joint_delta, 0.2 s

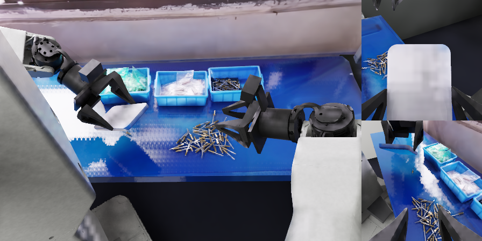R joints -27 -40 46 97 -21 -3 82, 423 -33 172, -46 78 -43, 86 50 -1, 38. L joints -47 40 -1 -130 11 5 39, 253 129 137, 37 -84 -39, -91 -41 0, 80. Camera 170 -299 704, 27 49 -83, 84 -54 -4

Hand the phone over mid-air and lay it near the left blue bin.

R440502555520617452501481 L453532498462423627465459
